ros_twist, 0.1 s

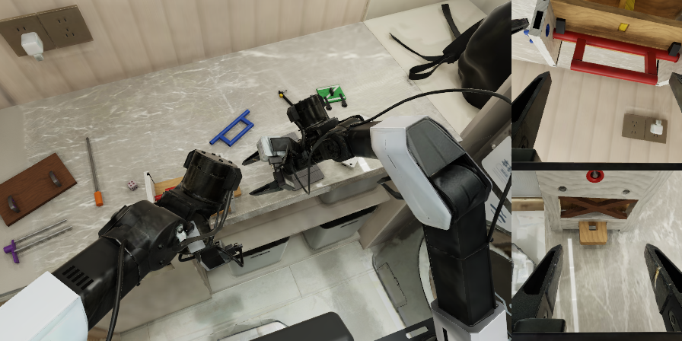R 426 -96 54, 15 83 -53, 99 -9 14, 67. L 373 28 140, 64 -8 -76, -7 98 -16, 99. Camera 81 10 675, 49 -16 -85, -31 -95 0

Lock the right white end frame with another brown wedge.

right_twist: {linear: {x: 0.006, y: -0.153, z: 0.007}, angular: {x: -0.59, y: -0.35, z: -0.21}}
right_gripper: {position: 0.030}
left_twist: {linear: {x: -0.038, y: -0.025, z: 0.010}, angular: {x: -0.46, y: 0.25, z: 0.39}}
left_gripper: {position: 0.099}
